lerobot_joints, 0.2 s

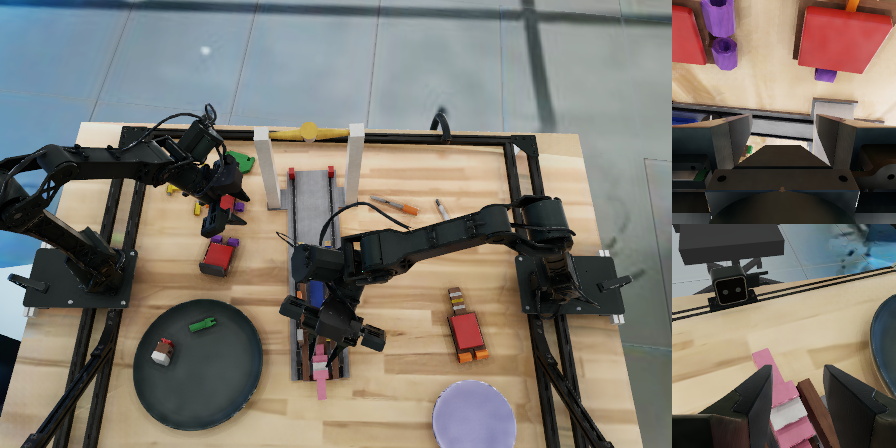R joints 5 116 85 -24 -47 -53, -167 9 135, -77 31 -57, 35 94 4, 27. L joints 53 87 37 -15 32 37, 152 186 58, -11 -64 -76, 99 -1 -14, 57. Camera -307 -1 1037, 40 -1 -92, 1 -100 2
{"right_j1.pos": 5.0, "right_j2.pos": 116.4, "right_j3.pos": 84.9, "right_j4.pos": -24.3, "right_j5.pos": -46.9, "right_j6.pos": -52.7, "right_grip.pos": 34, "left_j1.pos": 52.5, "left_j2.pos": 86.7, "left_j3.pos": 37.1, "left_j4.pos": -15.1, "left_j5.pos": 32.0, "left_j6.pos": 36.6, "left_grip.pos": 70}

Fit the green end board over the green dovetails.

{"right_j1.pos": 4.6, "right_j2.pos": 114.8, "right_j3.pos": 82.4, "right_j4.pos": -20.6, "right_j5.pos": -46.7, "right_j6.pos": -49.8, "right_grip.pos": 35, "left_j1.pos": 55.2, "left_j2.pos": 88.6, "left_j3.pos": 40.5, "left_j4.pos": -19.9, "left_j5.pos": 31.7, "left_j6.pos": 41.4, "left_grip.pos": 71}
